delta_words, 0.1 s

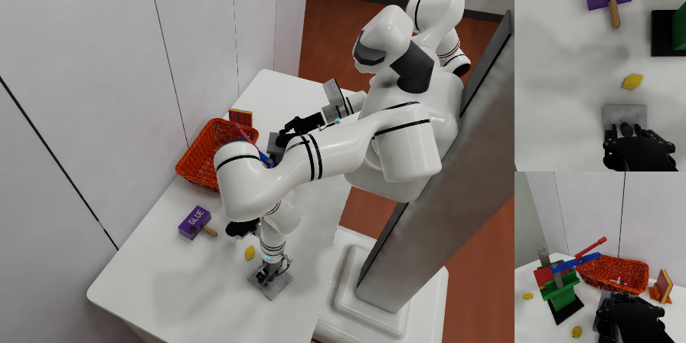R 85 760 796, -90 43 -11, -12 0 99, 21. L 34 891 372, 0 100 0, 68 0 73, 40. Camera 912, 0 77 64, 100 0 0

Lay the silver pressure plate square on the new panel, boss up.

R left 1 down 2 away 1 tipaway 0 close 13 L right 0 tipaway 0 close 30
